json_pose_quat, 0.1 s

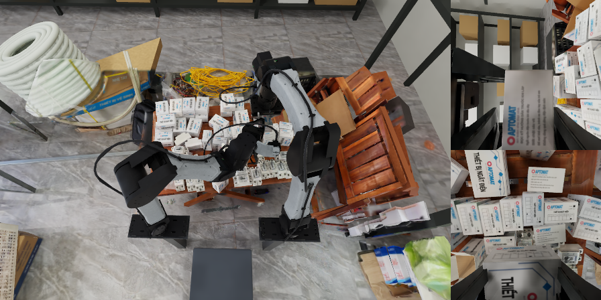R 361 -130 188, 12 1 -99, 10 -99 0, 50. L 313 -121 191, 86 -47 -18, -21 -1 -98, 48. Camera -154 -7 869, 48 1 -88, 2 -100 0
{"right": {"position": [0.361, -0.130, 0.188], "rotation": [0.001, -0.997, -0.051, -0.060], "gripper": 0.050}, "left": {"position": [0.313, -0.121, 0.191], "rotation": [0.297, -0.427, 0.639, -0.566], "gripper": 0.048}}

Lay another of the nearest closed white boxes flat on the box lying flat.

{"right": {"position": [0.400, -0.131, 0.184], "rotation": [0.002, -0.996, -0.047, -0.072], "gripper": 0.045}, "left": {"position": [0.290, -0.105, 0.205], "rotation": [0.284, -0.422, 0.661, -0.552], "gripper": 0.049}}
